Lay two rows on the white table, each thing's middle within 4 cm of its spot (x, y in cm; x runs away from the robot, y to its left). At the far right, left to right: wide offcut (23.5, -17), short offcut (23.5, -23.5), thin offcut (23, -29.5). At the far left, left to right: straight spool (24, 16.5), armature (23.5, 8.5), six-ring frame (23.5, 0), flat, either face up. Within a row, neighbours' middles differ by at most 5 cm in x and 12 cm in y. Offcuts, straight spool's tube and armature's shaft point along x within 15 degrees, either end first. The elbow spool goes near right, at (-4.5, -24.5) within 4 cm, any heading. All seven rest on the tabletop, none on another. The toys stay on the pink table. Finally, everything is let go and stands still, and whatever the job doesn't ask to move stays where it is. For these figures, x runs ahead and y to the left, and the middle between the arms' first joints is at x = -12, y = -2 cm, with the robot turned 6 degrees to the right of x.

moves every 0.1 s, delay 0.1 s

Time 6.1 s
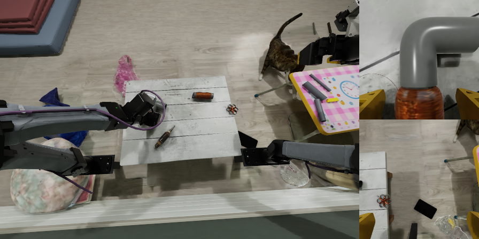C570 R612581332500588547600498503093 L469652312521586546593497463072

L503510509
L501509508
L499509507
L497511505
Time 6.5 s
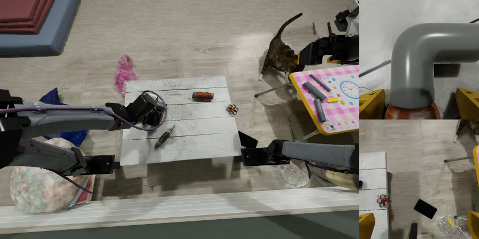C570 R612581332500588547600498503093 L471653314522585548593496464072

L496507503
L494504500497500502500
L493504498497501503500
L493504498497501503500
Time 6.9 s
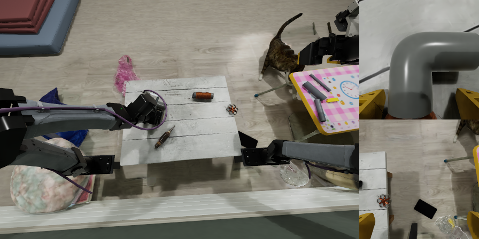C570 R612581332500588547600498503093 L472653316523583550593495464072

L493504499496501503500
L493504499496500503500
L493504499497500503500
L493504499497500503500
L493505499496500503500
L493504499496500503500
L493504499497501503500
L493504498497501503500
L493504499496500503500
L493505499496500503500
L493504499496500503500
L493504499497500503500
L493504498497501503500
L493504499497501503500
L493504499496500503500
L493504499496500503500
L493504499496500503500
L493504499497500503500
L493504499497501503500
L494504498497501502500
L494504498497501502500
L494504498497501503460
L495503497497501503460
L495503497497501502460
L496503497497501502460
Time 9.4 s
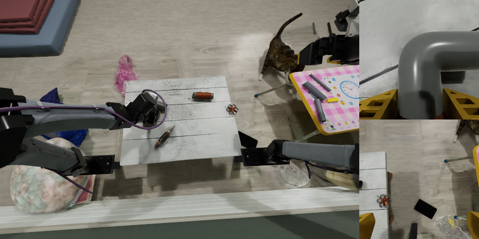C570 R612581332500588547600498503093 L471654316523584550594496465043

L496503497497501502460
L496503497497501502460
L496493497497501502490
L496484497497501502490
L497466497497501502490
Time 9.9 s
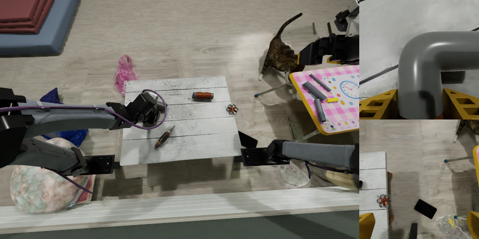C570 R612581332500588547600498503093 L471654316522584550594496465043

L498450497
L514435494500504499490
L532424492502506496490
L553435483502512496490
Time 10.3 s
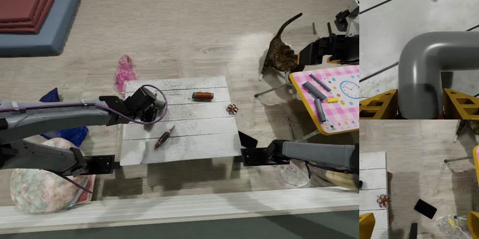C570 R612581332500588547600498503093 L472641315519587546593499464043

L566451472501517497490
L570472467500520499490
L572489467499520501490
L573496468499521501490
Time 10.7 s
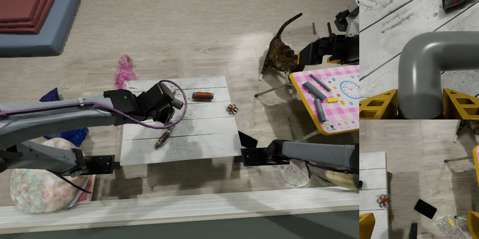C570 R612581332500588547600498503093 L495631306530585543584498446043

L576492468499523499490
L581486468500524497490
L582484467501524496490
L582486466500525496490
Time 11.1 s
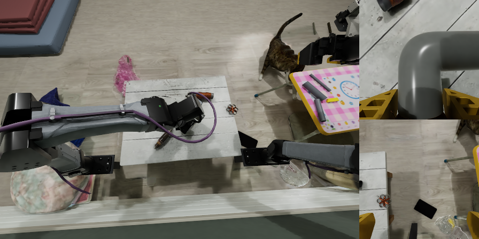C570 R612581332500588547600498503093 L519632297537586535571498430043

L580489464500526497490
L575496465500525498490
L571502465500525499490
L555513469499520500490
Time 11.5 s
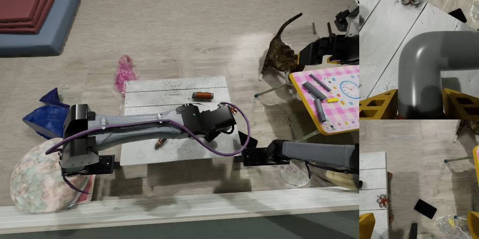C570 R612581332500588547600498503093 L544634288545585526554498416043

L543521474499516500490
L524526481499511500490
L516525487499508499490
L513517491500506496490
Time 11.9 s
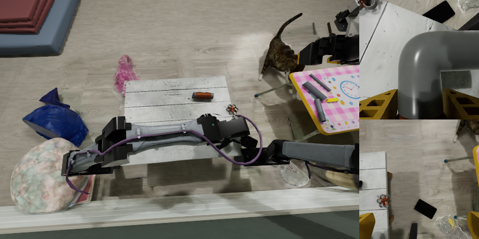C570 R612581332500588547600498503093 L552644283544588521546499411043

L514514493500505494490
L515514493500504493490
L516511493500504493490
L516508493500504493490
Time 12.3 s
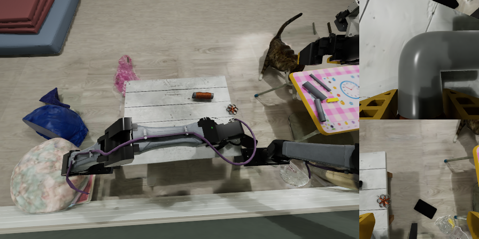C570 R612581332500588547600498503093 L551651283542589520545499411043

L516507493500504493490
L515507493500504493490
L513509493500504495490
L510506493500504496490
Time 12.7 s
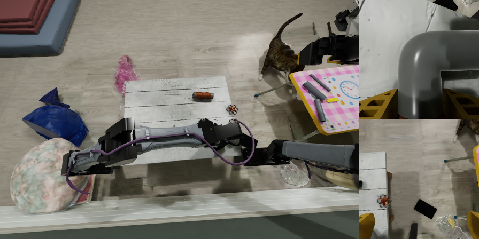C570 R612581332500588547600498503093 L553653283545587521545498411043

L508504492499504497490
L507504492499504497490
L507504492499504498490
L507504492499504498490
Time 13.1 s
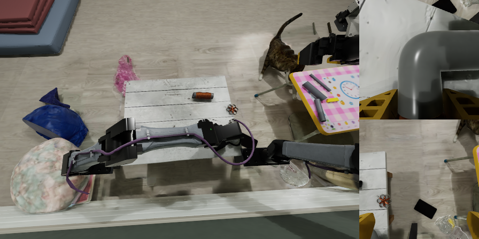C570 R612581332500588547600498503093 L553653283546586521545498411043

L506503492499504498490
L506504492499504498490
L506504492499504498490
L506504492499504498490
L506504492499504498490
L506504492499504498490
L506503492499504498490
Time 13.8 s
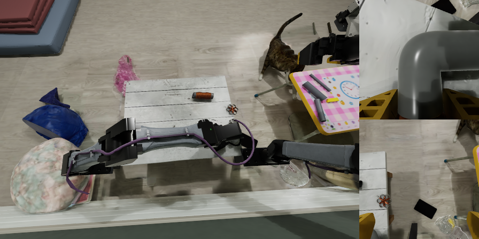C570 R612581332500588547600498503093 L554653283547586520544497410043

L505503493500503499490
L503502494
L502502496
L502502496
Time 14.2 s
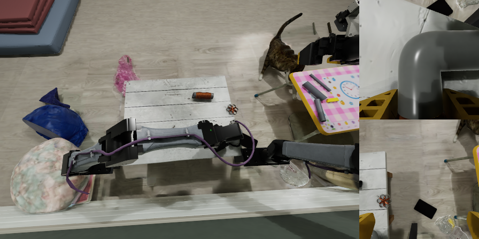C570 R612581332500588547600498503093 L554653282548586519542497409043

L501502497
L501502497
L501502497
L501502497
L501502497
L501502497
L501502498
L500502498
L500502499
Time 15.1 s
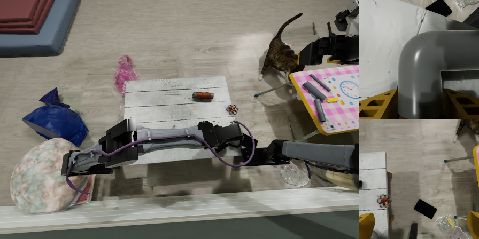C570 R612581332500588547600498503093 L555653281548585519542497409043

L500502499
L500502499
L500498499499500500531
L500493499499500500531
L500492499499500500528
L500490499
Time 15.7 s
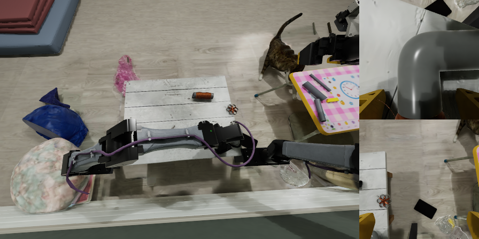C570 R612581332500588547600498503093 L555653281548585519542497409072

L500480500
L500470500
L498453502
L496441504
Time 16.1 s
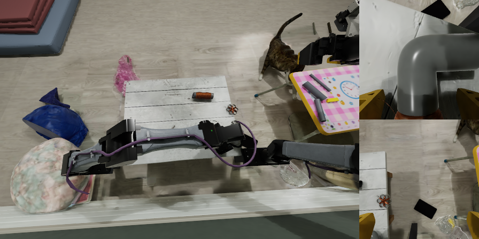C570 R612581332500588547600498503093 L556649281549585519541496409073

L482438521501504500500
L470437539503508500500
L455451558505513499500
L448456577506515495500
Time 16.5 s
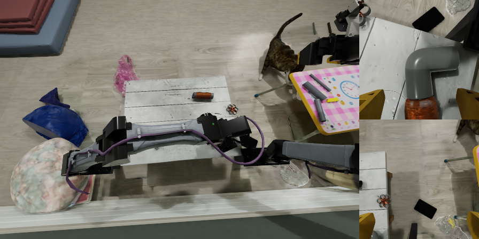C570 R612581332500588547600498503093 L554640284550585516535497406073

L448464583507517491500
L459467580509521486500
L468469570509523483500
L472469562509525482500
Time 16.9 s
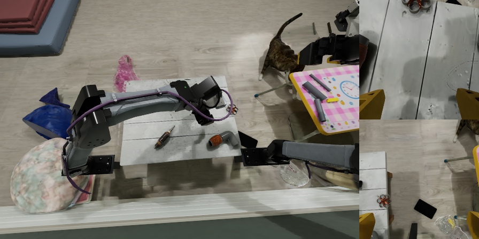C570 R612581332500588547600498503093 L535640312552585512524499403073

L477466552508523483500
L479464546508521484500
L485467534507517487500
L490470526505513489500
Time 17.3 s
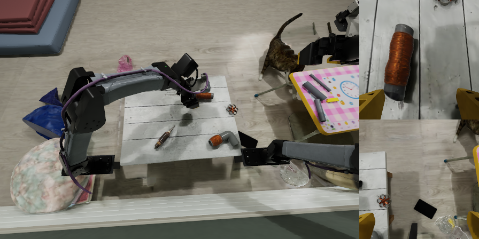C570 R612581332500588547600498503093 L524639330561579506508501400073

L495473519504509491500
L496478515502506493500
L497485509500504496500
L497488507499502497500
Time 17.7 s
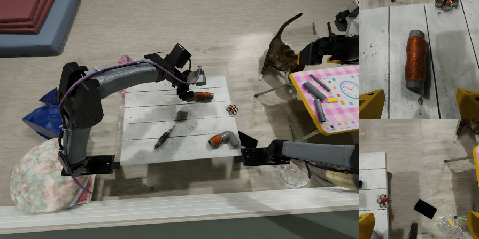C570 R612581332500588547600498503093 L522635336567574504499506400073

L498489505
L497491503
L496491504
L496491504
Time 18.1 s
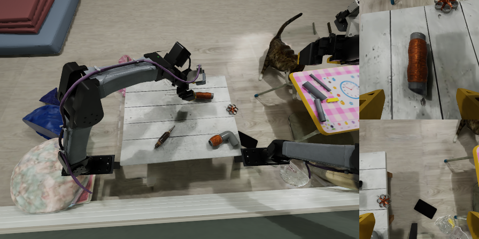C570 R612581332500588547600498503093 L523634336568573503498506400073

L496491504
L496491504
L496491504
L496493503
L497496502
L497499499
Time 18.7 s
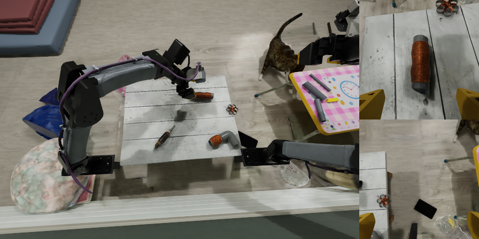C570 R612581332500588547600498503093 L522633338569572503498506400073

L498498499
L498499499
L498499499
L498499499
L498499499
L498499499
L498499499
L498499499
L498499500
L498499500
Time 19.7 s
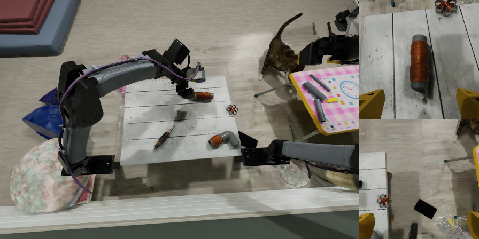C570 R612581332500588547600498503093 L522632337569572502498505400073

hold
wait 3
L504509501501500500500
L508517502
L515529502504501500500
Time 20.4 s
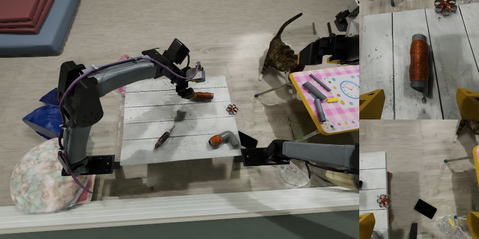C570 R612581332500588547600498503093 L522634337568573502498504400073

L521537503506501499500
L524535505507501498500
L526531504508501498500
L525525503507500498500
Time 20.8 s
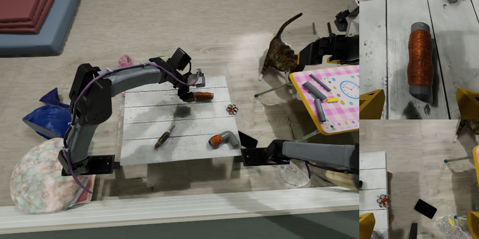C570 R612581332500588547600498503093 L524644338568574500497503400073

L524518505508500498500
L523510508508499497500
L521506509508498497500
L519505508507498497500
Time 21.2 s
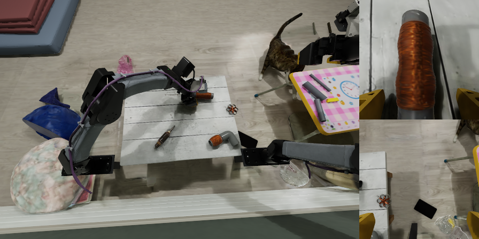C570 R612581332500588547600498503093 L529653338567574500495505400073

L518507506506498498500
L516507504505498498500
L514510503505498499500
L511507501504498500500
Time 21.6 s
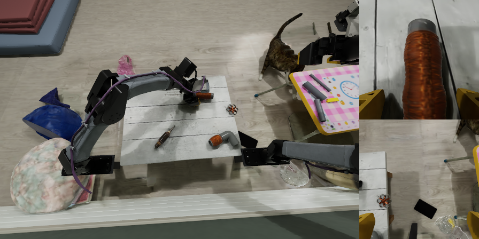C570 R612581332500588547600498503093 L532653339569572502495507400073

L509504501504498501500
L508504500503498501500
L507504499503498501500
L506504499503498501500
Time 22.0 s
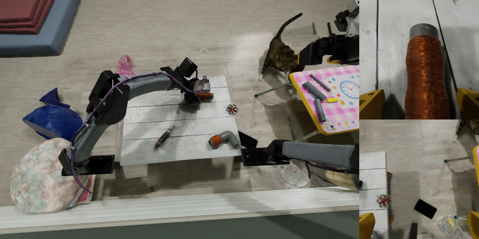C570 R612581332500588547600498503093 L533653340570572502495508400073

L505505499503498501500
L505505499503498501500
L505505499503498501500
L505505499503498501500
L505505499503498501500
L505505499502498501500
L503505499
L501505500
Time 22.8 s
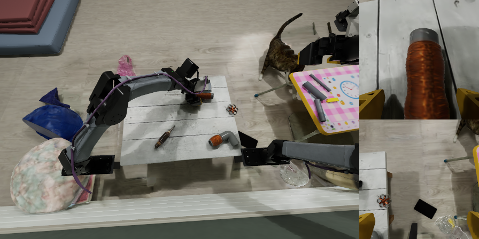C570 R612581332500588547600498503093 L534653339570572504496510401073

L499506500
L499506500
L499506500
L499505500
L499506500
L499505500
L499505500
L499505500
L499506500
L499505500
L499505500
L499505500
L499505500
L499505500
L499504500500500501460
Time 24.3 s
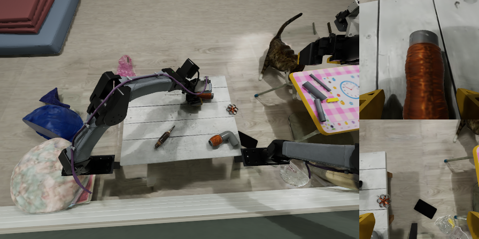C570 R612581332500588547600498503093 L534653339570572505497510401073

L499503500500500501460
L498503500500500501460
L498502501500500501461
L498502501500500501462
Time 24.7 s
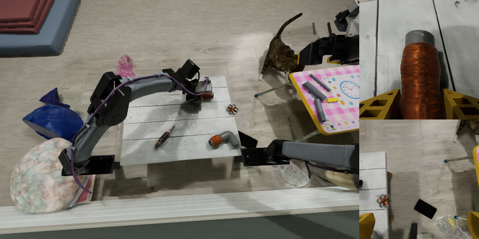C570 R612581332500588547600498503093 L535653339569572505497510401039

L498502501500500501462
L498492501
L498481501
L497464501
L496446501
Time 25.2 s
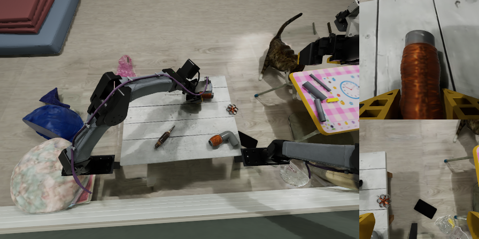C570 R612581332500588547600498503093 L534653339568573505497510401039

L481430500500494499490
L467417500501488497490
L445419498501474495490
L434418501502464492490
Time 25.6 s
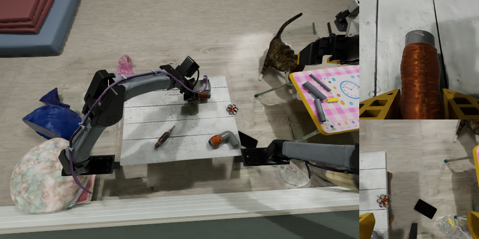C570 R612581332500588547600498503093 L527650336561579506503506400039

L430426510506455489490
L432436521509450487490
L432447523510448487490
L431453522510447487490
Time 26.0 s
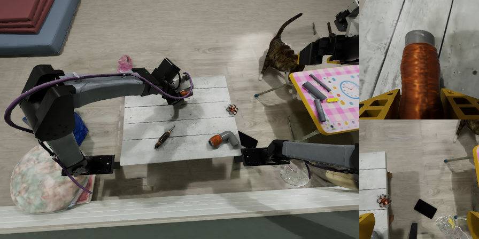C570 R612581332500588547600498503093 L500641331548582531546506412039

L430453521510447487490
L428452521511446487490
L426453520512446487490
L423457518513446488490
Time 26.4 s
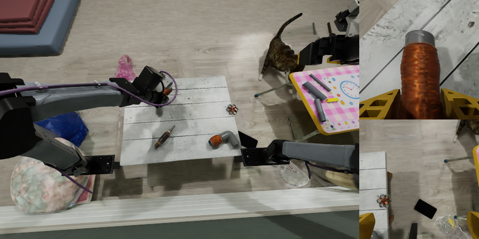C570 R612581332500588547600498503093 L478639332527581552582508444039

L421467515512446489490
L418476511511446490490
L425490507510454492490
L433501504509461494490
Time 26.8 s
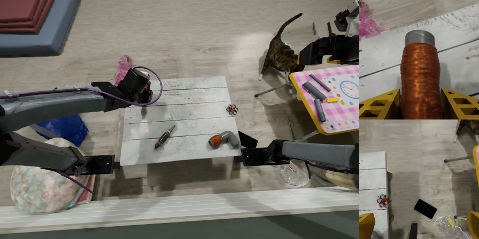C570 R612581332500588547600498503093 L457639335502578563599507489039

L453508503508474495490
L471508507510483494490
L487505513512490494490
L495505515511493494490
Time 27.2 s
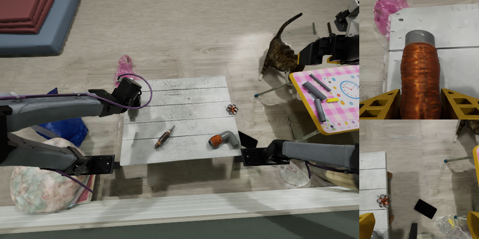C570 R612581332500588547600498503093 L445648332489578561599508507039

L497504515510495495490
L497500514510495495490
L497498513509496496490
L496501509507496497490
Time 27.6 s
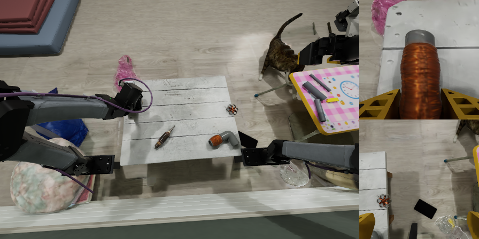C570 R612581332500588547600498503093 L445653334490575565599505510039

L495503506505497498490
L494504502503497499490
L493502500
L492500498
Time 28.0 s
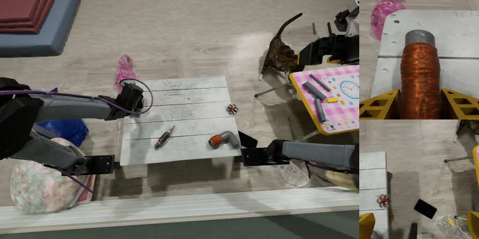C570 R612581332500588547600498503093 L446653337490572569599502512039

L492500497
L492500496
L492500497
L492500496
L492500496
L492501496
L492500496
L492501496
L492500497
L492500496
L492501496
L492500496
L492500497
L492500496
L492500496
L492501496
L492500496
L492500497
L492501496
L492500496
L492500496
L492500497
L492500497
L492500496
L492500496
L492497496499498500524
L492494496499498500524
L492492496499498500522
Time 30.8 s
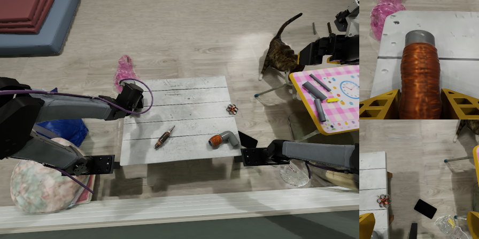C570 R612581332500588547600498503093 L446653337490572569599502512061

L492491497
L492480497
L493469498
L495451497
